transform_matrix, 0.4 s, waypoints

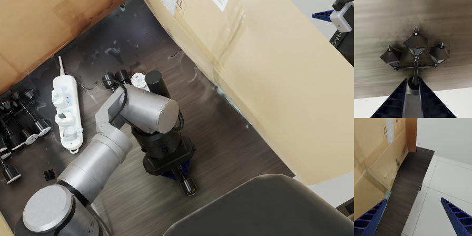R 349 -407 234, 76 33 -56, 41 -91 1, 103. L 238 -45 26, -41 -5 -91, -4 -100 7, 24. Camera 158 9 1013, 20 -12 -97, -49 -87 0
right matrix: 0.505 0.412 0.759 0.349 0.242 -0.911 0.334 -0.407 0.829 0.015 -0.559 0.234; gripper: 0.103
left matrix: 0.912 -0.037 -0.408 0.238 -0.062 -0.997 -0.047 -0.045 -0.405 0.068 -0.912 0.026; gripper: 0.024

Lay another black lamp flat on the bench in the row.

left matrix: 0.901 0.221 -0.374 0.270 0.189 -0.975 -0.120 -0.042 -0.391 0.038 -0.920 0.066
